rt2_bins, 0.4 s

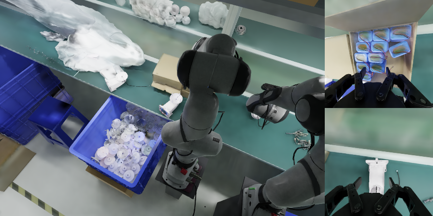R 521 -73 485, 38 6 -92, 14 -99 -1, 88. L 487 321 568, 1 24 -97, -3 -97 -24, 70. Camera -329 188 1528, 46 23 -86, 45 -89 0

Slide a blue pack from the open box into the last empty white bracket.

0 133 129 118 128 128 128 0 128 128 121 129 128 125 54
